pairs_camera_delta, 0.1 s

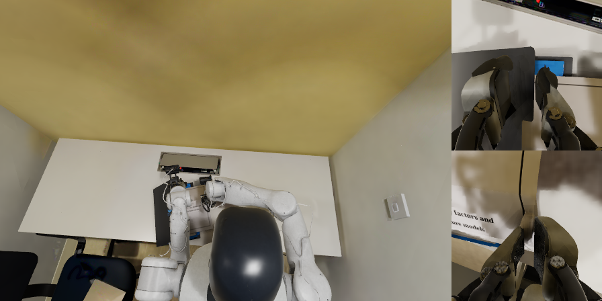R -99 293 1260, -26 46 85, 95 -6 32, 8. L -266 169 1247, -23 -22 95, 97 -15 21, 19. Camera 1362, 0 -43 -90

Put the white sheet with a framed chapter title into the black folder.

R: position x=-27 y=+9 z=+10 rotation rx=+0.7 ry=-1.2 rz=+0.7 grip=-6 | L: position x=+0 y=+0 z=+0 rotation rx=-0.1 ry=-0.1 rz=+0.0 grip=-2
